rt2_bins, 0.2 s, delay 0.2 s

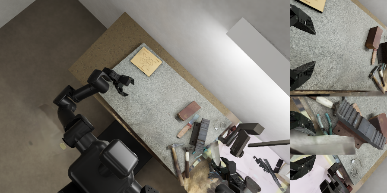R 464 -510 81, 26 41 -87, 84 -54 0, 57. L 380 260 130, 17 -55 -82, -96 -29 0, 78. Camera 257 18 1407, 12 11 -99, 71 -71 1

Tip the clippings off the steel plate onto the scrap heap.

0 123 138 147 113 138 132 147 128 128 128 128 128 128 44
